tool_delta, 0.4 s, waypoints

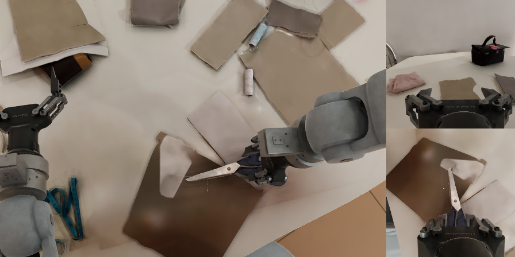R 100 1064 169, -38 93 -3, -10 -1 100, 39. L -303 969 327, -13 26 96, 99 -2 14, 102. Camera 1114, 0 97 22, 100 0 0

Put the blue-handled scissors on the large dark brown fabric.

R560449531502500496461
